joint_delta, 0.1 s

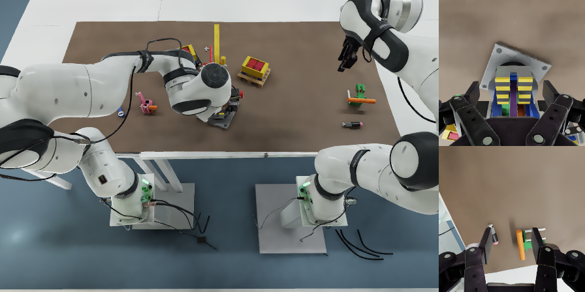R joints 3 -36 -5 -137 -2 102 -76, 369 -422 274, 0 0 -100, 97 -23 0, 50. L joints -60 -22 -9 -145 16 131 104, 237 30 157, 30 1 -95, -2 100 0, 81. Camera -294 6 982, 42 2 -91, 1 -100 -2

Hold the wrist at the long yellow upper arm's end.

R500500500500500500500501 L480362507472423390479500
